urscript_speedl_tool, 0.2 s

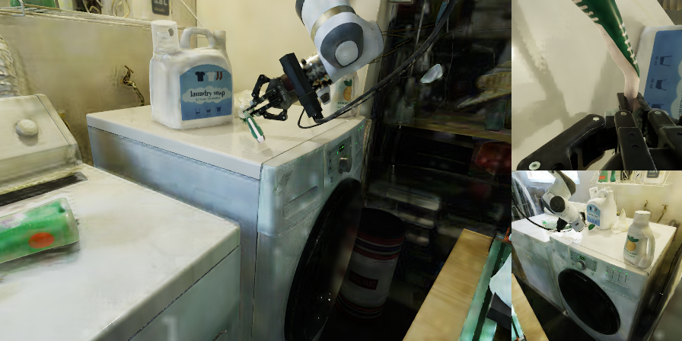R -10 153 777, -80 57 18, -53 -82 22, 10. Camera 210, 2 38 93, 100 -5 0

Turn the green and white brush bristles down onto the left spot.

speedl(in_tool([0.004, -0.032, 0.022, -0.15, 0.06, 0.07]), a=5)
rq_move(254)
